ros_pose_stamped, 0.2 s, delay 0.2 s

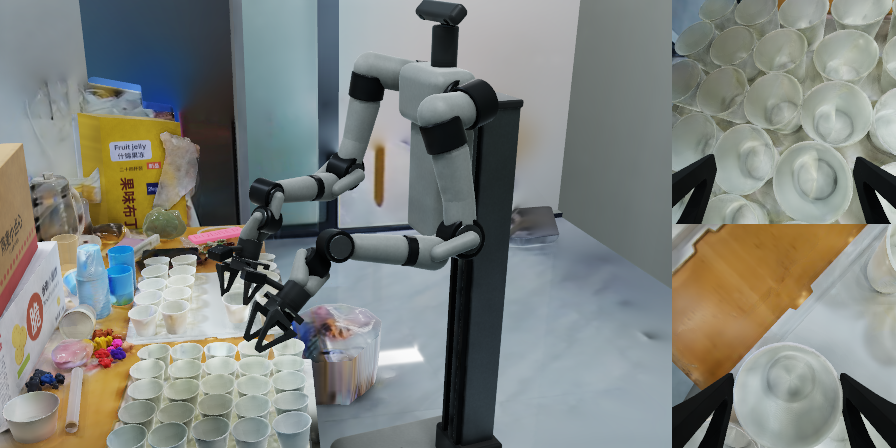R 540 10 86, 36 24 -90, 54 -84 0, 67. L 565 293 123, 75 17 -64, 2 -97 -24, 87. Base. Camera 862 1556 832, -32 -88 -34, -94 34 0
right_pose: {position: {x: 0.5396, y: 0.0098, z: 0.0856}, orientation: {x: -0.936, y: -0.272, z: -0.213, w: 0.064}}
right_gripper: {position: 0.0668}
left_pose: {position: {x: 0.5655, y: 0.2934, z: 0.1226}, orientation: {x: -0.905, y: 0.042, z: -0.407, w: 0.114}}
left_gripper: {position: 0.0875}
base: {forward: 0.0000, left: 0.0000, turn_left: 0.000}

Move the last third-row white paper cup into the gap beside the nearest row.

right_pose: {position: {x: 0.5374, y: 0.0078, z: 0.0744}, orientation: {x: -0.938, y: -0.272, z: -0.208, w: 0.061}}
right_gripper: {position: 0.0642}
left_pose: {position: {x: 0.5655, y: 0.2932, z: 0.1224}, orientation: {x: -0.905, y: 0.042, z: -0.407, w: 0.114}}
left_gripper: {position: 0.0881}
